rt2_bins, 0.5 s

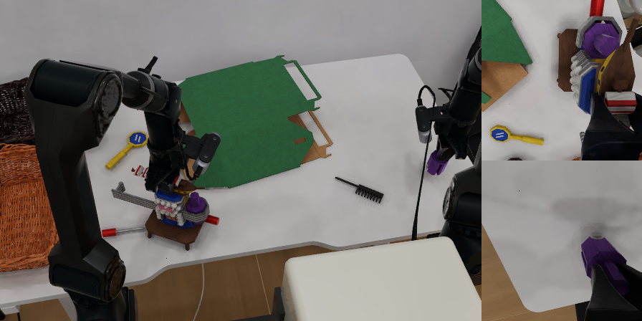R 271 -437 92, 0 0 -100, 98 -22 0, 17. L 249 173 156, -1 0 -100, -87 49 1, 26. Camera -399 157 989, 63 -12 -77, -19 -98 0

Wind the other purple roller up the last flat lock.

0 129 129 129 128 128 128 255 131 86 138 123 127 168 255
